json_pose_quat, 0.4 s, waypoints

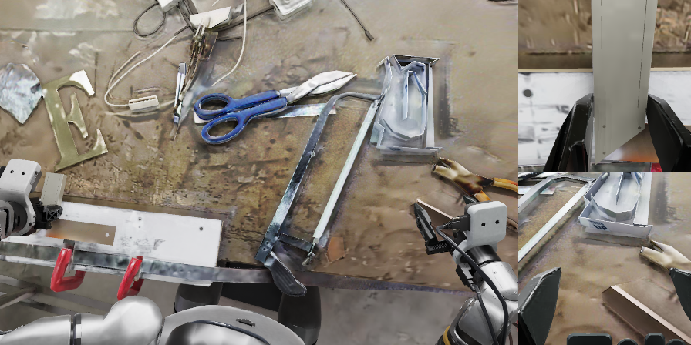R 300 -271 112, 72 34 -61, 40 -92 -5, 82. L 128 395 41, 22 1 -98, 13 -99 2, 35. Camera 152 4 802, 18 5 -98, 25 -97 0
{"right": {"position": [0.300, -0.271, 0.112], "rotation": [0.110, -0.880, -0.171, -0.428], "gripper": 0.082}, "left": {"position": [0.128, 0.395, 0.041], "rotation": [0.001, 0.992, 0.066, 0.111], "gripper": 0.035}}

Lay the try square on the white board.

{"left": {"position": [0.117, 0.399, 0.030], "rotation": [-0.002, 0.992, 0.075, 0.098], "gripper": 0.000}}
